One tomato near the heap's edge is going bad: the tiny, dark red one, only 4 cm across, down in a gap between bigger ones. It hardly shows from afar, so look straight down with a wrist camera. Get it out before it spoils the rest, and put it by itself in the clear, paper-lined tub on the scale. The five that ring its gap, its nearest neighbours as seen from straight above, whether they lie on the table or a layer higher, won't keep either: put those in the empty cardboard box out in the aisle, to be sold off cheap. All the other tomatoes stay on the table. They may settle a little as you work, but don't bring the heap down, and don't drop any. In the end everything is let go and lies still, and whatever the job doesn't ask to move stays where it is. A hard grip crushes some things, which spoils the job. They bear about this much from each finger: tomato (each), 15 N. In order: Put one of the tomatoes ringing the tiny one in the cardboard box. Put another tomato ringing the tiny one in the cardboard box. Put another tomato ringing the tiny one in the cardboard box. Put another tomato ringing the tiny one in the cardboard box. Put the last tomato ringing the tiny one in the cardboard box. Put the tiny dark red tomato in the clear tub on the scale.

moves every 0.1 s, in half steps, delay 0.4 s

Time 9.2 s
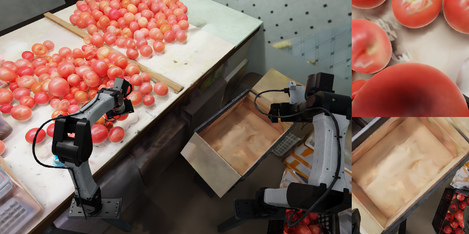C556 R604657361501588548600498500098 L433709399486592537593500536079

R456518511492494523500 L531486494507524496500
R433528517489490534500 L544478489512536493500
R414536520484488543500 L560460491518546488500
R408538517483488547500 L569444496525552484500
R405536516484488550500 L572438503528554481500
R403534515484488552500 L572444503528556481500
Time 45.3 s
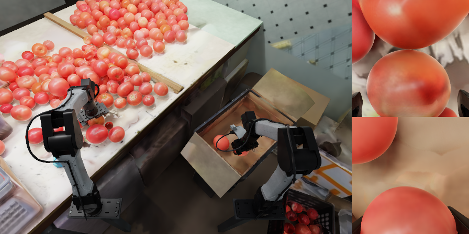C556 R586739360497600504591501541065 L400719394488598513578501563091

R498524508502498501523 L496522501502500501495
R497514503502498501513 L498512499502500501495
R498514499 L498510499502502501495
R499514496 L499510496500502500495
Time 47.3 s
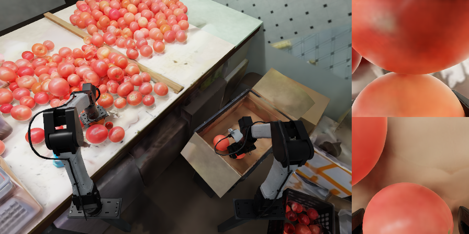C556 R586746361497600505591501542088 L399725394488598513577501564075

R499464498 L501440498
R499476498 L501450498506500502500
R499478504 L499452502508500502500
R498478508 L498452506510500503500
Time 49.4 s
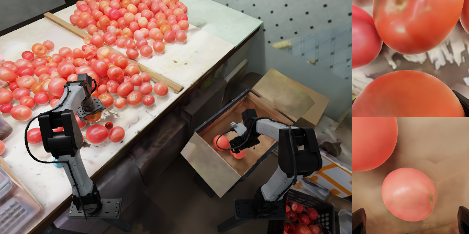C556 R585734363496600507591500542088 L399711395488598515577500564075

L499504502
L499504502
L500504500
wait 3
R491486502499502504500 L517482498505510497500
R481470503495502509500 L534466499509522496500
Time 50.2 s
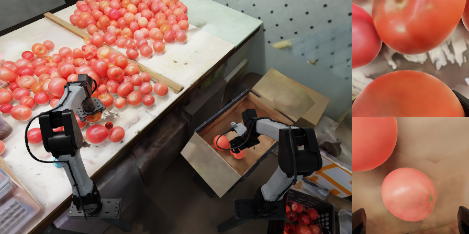C556 R585734363496600507591500542088 L399712395488598514577500564075

R469454506494504515500 L551446495516532494500
R462446504493504519500 L567420497523540490500
R457446497488506522500 L578404502530546487500
R453446489485506523500 L581404505533548486500
R447446490484506527500 L584420502531550486500
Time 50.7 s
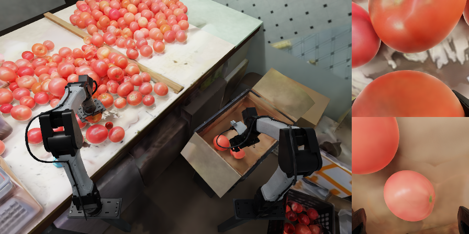C556 R584730366493599508591503542088 L401713394489598514581501559075

R443448489484506529500 L587432499527552485500
R441452488481508530500 L587440501529554485500
R439456490481508530500 L588440503531554484500
R434462490479508532500 L588444503534554482500
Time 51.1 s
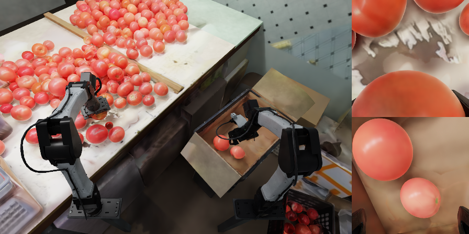C556 R579722369485599507591511540088 L410703394496597526590492543075

R432464492478506534500 L590446506536554483500
R429466493478508535500 L592452506536554483500
R429466495477508537500 L593454509536556481500
R426468497479508538500 L595458509538556481500
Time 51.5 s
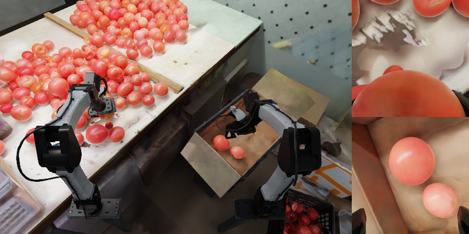C556 R571713371470595504589527537088 L423698392509594533597485517075

R424468498479508540500 L595460509539556479500
R421470499479508540500 L597460508541556480500
R421470501478508542500 L599456510541558478500
R420474505478508542500 L599456510543558479500
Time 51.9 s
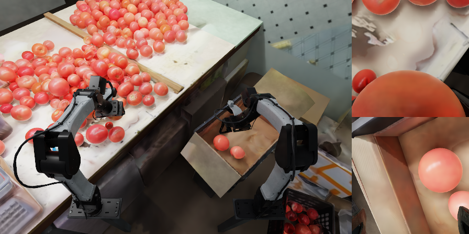C556 R563708373457590500585541533088 L433698391521590537598479495075

R420474505480508542500 L599454510544558477500
R419476509480508542500 L599454508542558476500
R418474513482508543500 L599452508542558474500
R416472519484508543500 L600452506542558474500
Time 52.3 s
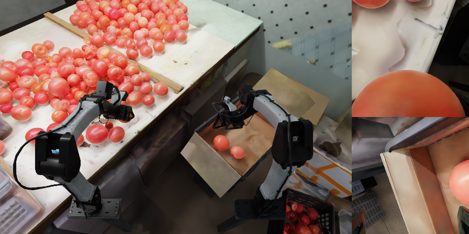C556 R553703375439579495576560525088 L446700390537585539591476467075

R416472519486508544500 L600460504540560474500
R418472519486508544500 L601468500538560475500
R418472521486508544500 L601474500535560476500
R420476520484508543500 L601476496535560476500
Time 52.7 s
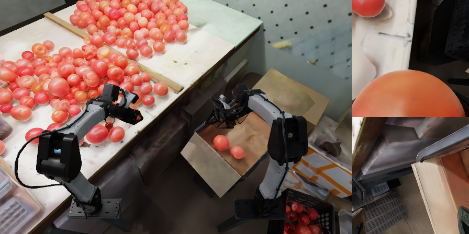C556 R544701376427568492566573517088 L457700389549578538580476446075

R421482516482508543500 L601472496536562474500
R422484514481506538500 L599468496536562473500
R425482517484504535500 L599462496536560473500
R444484514491502527500 L576452502532548475500
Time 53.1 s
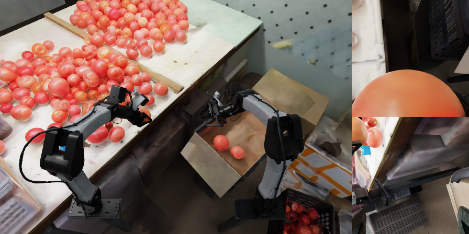C556 R533697380415553493552585512088 L469700389563571533563479425075

R451486512493500517500 L574444503532544473500
R456490511495500511500 L567442504530542473500
R454494508496498507500 L568448502528540474500
R461494508498498506500 L558454501523534477500
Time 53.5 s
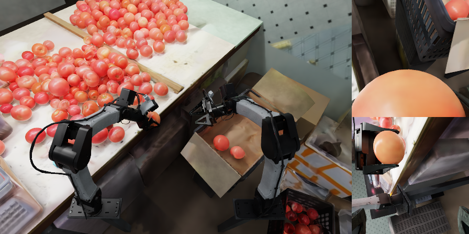C556 R521694383407536493536593503088 L482705386573565520540484410075

R466490510 L553452496521532477500
R473490509 L549450497518528478500
R473492509 L546450500518526478500
R473496509 L546452500516526478500
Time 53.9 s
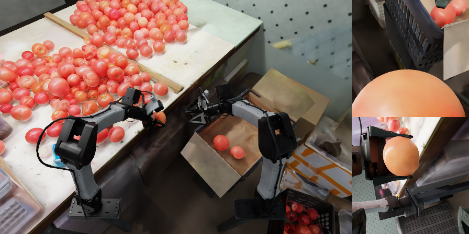C556 R516694384406533493534594500088 L488704387578561515527489404075

R473498509 L544454497516526478500
R473498509 L542456497516526479500
R477500508 L538454496514522479500
R482502505 L534452497512520480500
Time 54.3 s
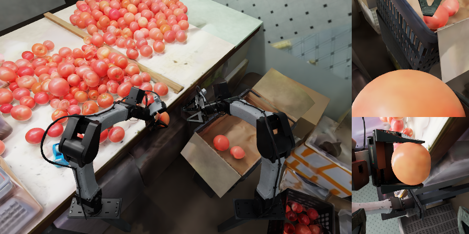C556 R513692385406532493532595500088 L492704387580559512520493402075

R488504507 L528452497510516480500
R490504508 L525452499510514480500
R490506506 L524454496507514481500
R490506506 L522456496507514481500
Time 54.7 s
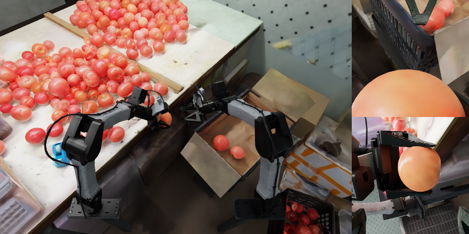C556 R511691386405532492532595500088 L494705386581558509515495401075

R491504504 L521458497509512484500
R493502502 L516468496506510487500
R498500501 L510480494503508490500
L505486495502504494500
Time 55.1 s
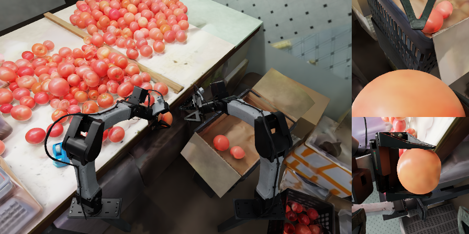C556 R511691386405532492532595500088 L495703387582556508513496401075

L502494499
hold
hold
hold
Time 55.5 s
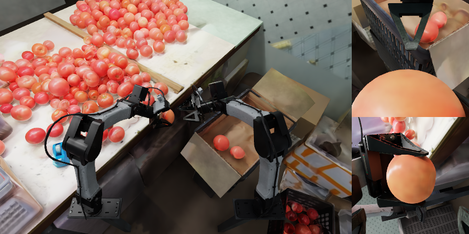C556 R510692386405532493532595501088 L497699386586551506508498400075

hold
R477508500
R454514500
R434520499
R430518498
R443512503
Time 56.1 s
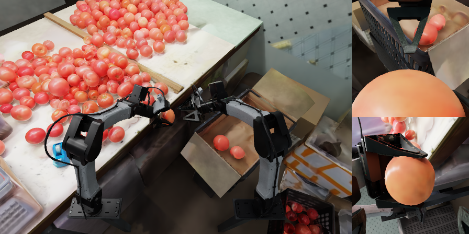C556 R510692386405532493532595501088 L497699386586550506508498400075

R456504509
R464502511504504501500
R469500508
R476500504
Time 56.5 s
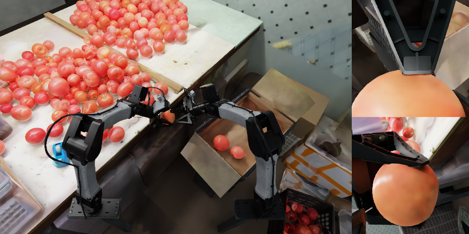C556 R500696385406533490533595500088 L497699386586550506508498400075

R481502503
R482502504
R480504505
R479504503
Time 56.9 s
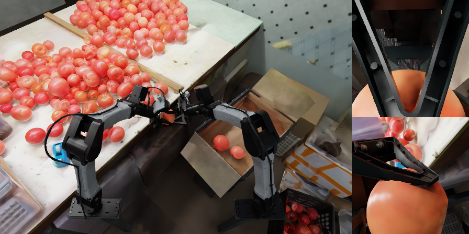C556 R494697385406533492533595501088 L497699386586550506508498400075

R479502503
R485500502501502502495
R493498504501502502495
R497498503502502501495
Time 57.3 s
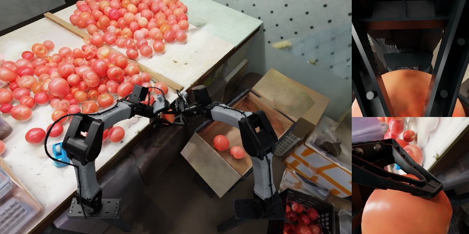C556 R492698385406533492533594501088 L497699386586551506508498400075

R498500501502502501495
R498500501502500501495
R498500499502500501495
R498502499500500500495
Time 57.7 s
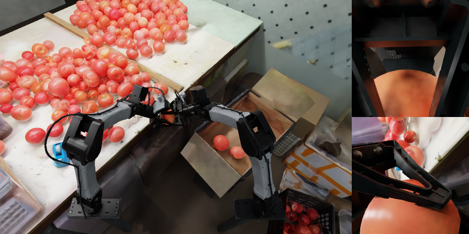C556 R490698385406532492532595501082 L497699387586551506508498400075

R498500499500500500495
R499500498500500500495
R499500498500500500495
R499500498502498501495
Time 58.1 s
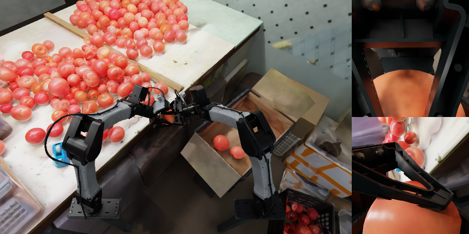C556 R490698385406532493532595501076 L497699387586551506508498400075

R499500498502498501495
R499498498502498501495
R499500498502498501495
R499500498502500501495
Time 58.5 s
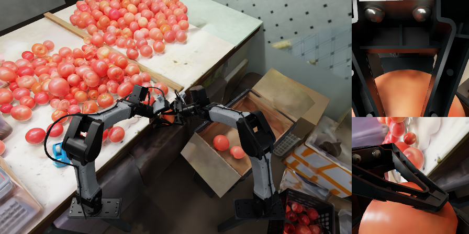C556 R490698386406532493532595501070 L497699387586551507509499400075

R499498498502500501508
hold
hold
hold
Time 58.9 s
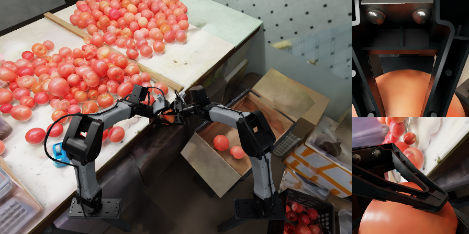C556 R490698386406532493532595501067 L497699387586551507509499400075

hold
L501500498498502499523
L500500500498502499523
R502496501 L500500500500500500513
R505490505
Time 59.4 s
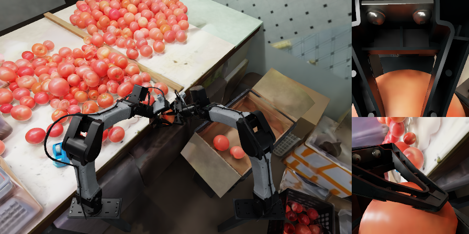C556 R490698386406532493532595501067 L497699387586551507509499400075

R506490508
R506490508
R525490507 L476498498
R547492509500500500500 L452494495
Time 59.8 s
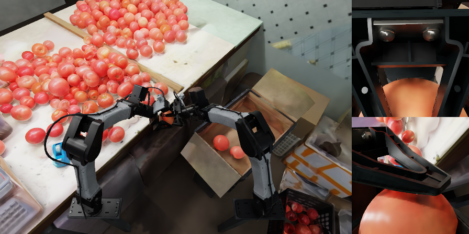C556 R489699384406533493533594501067 L497699386586550506508498400097

R570494509498502493500 L428494489497496505500
R582490502497504489500 L409500484491490510500
R583482491496504478500 L405512474488486515500
R580478487496506470500 L407520467484484521500
R580482487495510464500 L408526465481482524500
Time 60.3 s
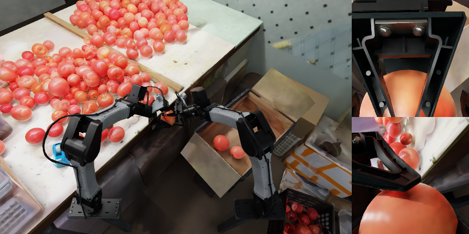C556 R492701386406534494534594501067 L495696387586550507508500400097

R583488491495512457500 L405530468483478526500
R588492495496514455500 L401534467480476528500
R592492498494516453500 L401538467480474530500
R592494496495516451500 L401536469480474530500
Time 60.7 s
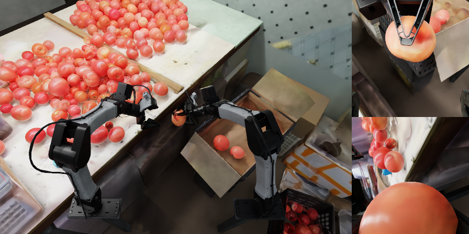C556 R505703388410544498544590497067 L481693385584553513516499401097

R593494494493518450500 L401536467480474530500
R593492492493518450500 L400536465480476530500
R596492491493518450500 L400538463478476529500
R598490491493518450500 L400536463478476529500
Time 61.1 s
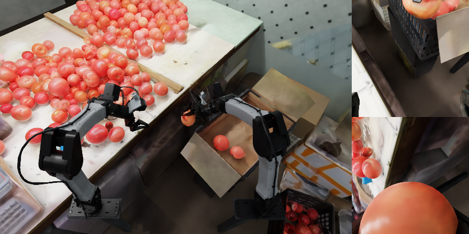C556 R517705389422562503562578491067 L468693383576561520528496404097

R600490492493518450500 L401538461478476529500
R600490490493518450500 L401536459476476529500
R600492490491518450500 L400536456476476529500
R601494488491520450500 L402534457476476529500
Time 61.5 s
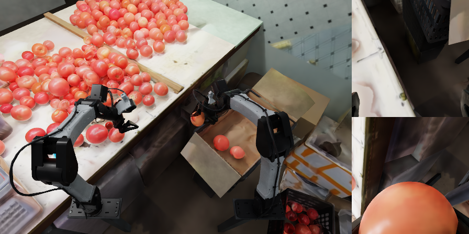C556 R531708390441580508579559482067 L452693380565571528543496410097

R603494488491520450500 L402532457476478529500
R603502486489520449500 L404528455476478529500
R606504485489522449500 L402526457476478527500
R605508487487522449500 L403520459478478527500
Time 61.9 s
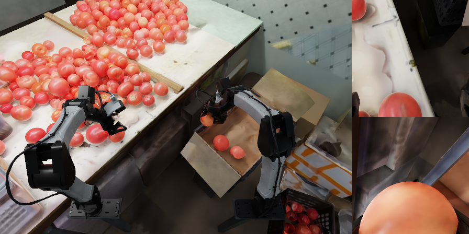C556 R543709391458590510587543475067 L439694378554578531554496416097

R604514485487522449500 L405516462481478526500
R579512484486518459500 L432512469484486521500
R573518482486516467500 L439512471488492515500
R567518483486512474500 L443512472489498511500
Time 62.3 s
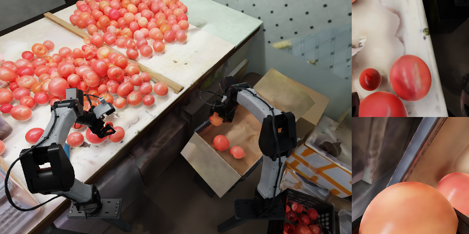C556 R557710392481598512592522467067 L423697374540586531566497425097

R567516483487512478500 L443510472490500508500
R559516481487510480500 L455510475490502508500
R550520476486506484500 L465514478488504505500
R542522474485504486500 L471518478487504503500
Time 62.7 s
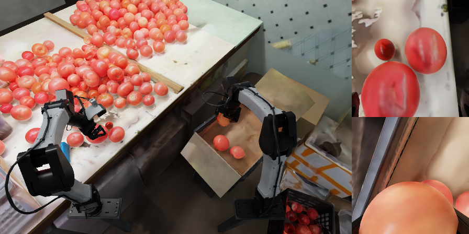C556 R565712393495599512592509462067 L413697371532589532572500430097

R540524474485502488500 L473518478487502503500
R540522474486502490500 L475520479485502500500
R538520475486502490500 L479520480485502500500
R536520474486502490500 L478522482486502498500
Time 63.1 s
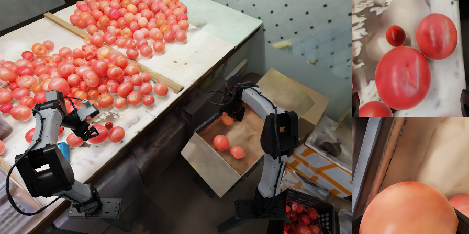C556 R571712394499599513591506459067 L407695370529590533572502430097

R532518475488502491500 L478522482486502498500
R528516474488502491500 L484520483486502498500
R524514473486502490500 L492518485488502499500
R521508477488502491500 L498518485488502497500
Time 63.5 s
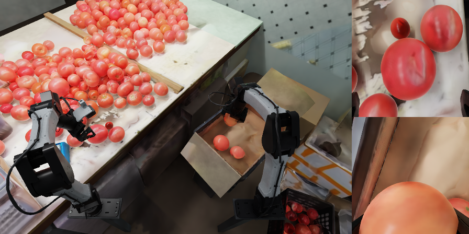C556 R574714394500599512591505459067 L404696369528590533572503430097

R519508476488502491500 L498518485488502497500
R519508476488502491500 L498520485486500496500
R519508476488502491500 L498518485486500496500
R517508476488502492500 L499516487488500497500
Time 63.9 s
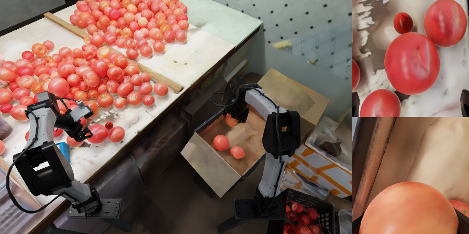C556 R575715394500599512591505459067 L402696369528590533571503430097

R514508479489502495500 L498510491492500500500
R509506484491502495500 L498504493
R503504490 L497502497
R499502496
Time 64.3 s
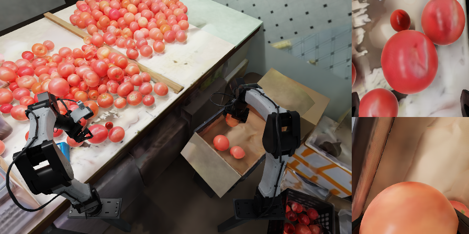C556 R576715393502599511591502459067 L402698368530591529571499430097

hold
R497496503
R497496503
R497496503
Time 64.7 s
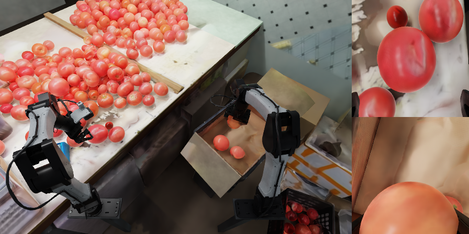C556 R578716391504600506591499458067 L402698367530591528571498430097

R497496503
R499496504
R499496504
R499498504
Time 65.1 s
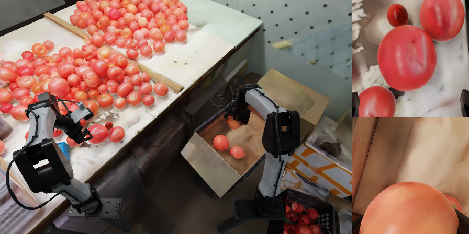C556 R578716391505600506591498458067 L401698367529592528571499430097

R499496504
R509518505 L506518508
R517538505 L513536514
R524564502 L520556520
R532584498 L523570523
R527594499 L522572527
R522592502 L519572530
R511590507504494501500 L515562529506496502500
R507588506506494502500 L514552526506496502500
R501578504504496501500 L510544523506496502500
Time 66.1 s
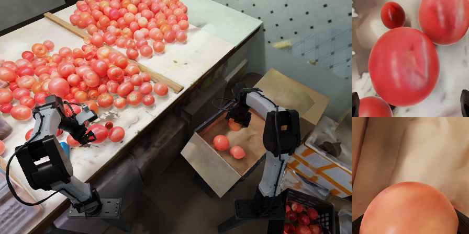C556 R582726391505600505590498456067 L405707369530592525570496429097

R501568504 L511540522504496501500
R501556504 L510538517
R501552502 L511536513
R501538496 L508528508
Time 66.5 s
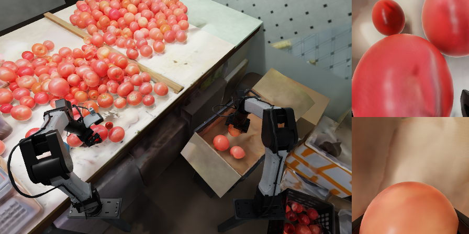C556 R584737391505600505590498457067 L407715372530592526570497429097

R502528492 L507520504
R503516490 L506514502
R503514490 L506512500
R503514488498496501522 L504512499500498500495
